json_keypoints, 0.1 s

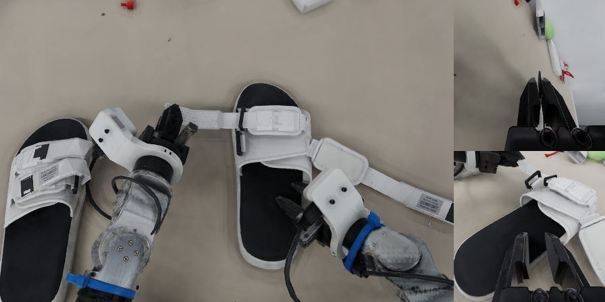R 324 -75 34, 70 56 -44, 64 -76 5, 22. L 451 71 56, 92 -23 -31, 14 -54 83, 2. Camera 83 28 661, 45 -4 -89, -8 -100 0
{"right": {"points": [240.0, -142.3, 87.1, 310.3, -58.9, 32.8, 337.2, -90.8, 34.7]}, "left": {"points": [340.4, 98.2, 93.2, 452.7, 64.8, 65.2, 449.6, 76.8, 47.0]}}

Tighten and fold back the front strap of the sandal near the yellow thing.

{"right": {"points": [230.7, -144.9, 71.6, 295.9, -64.0, 8.0, 322.6, -95.9, 8.4]}, "left": {"points": [336.7, 90.7, 107.7, 449.7, 55.9, 84.8, 448.7, 68.6, 69.3]}}
